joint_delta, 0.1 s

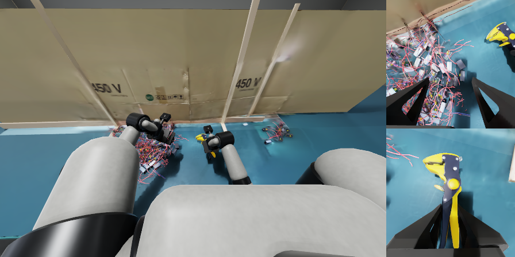R joints 16 1 -25 -126 -6 83 6, 467 -36 41, 47 13 -87, 29 -96 1, 31. L joints 4 40 1 -136 51 84 11, 471 208 123, 44 -17 -88, -37 -93 -1, 89. Torso joints 648. Base. Camera 64 58 611, 70 0 -71, 0 -100 0

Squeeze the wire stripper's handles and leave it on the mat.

R515539529454483511450489 B500500500
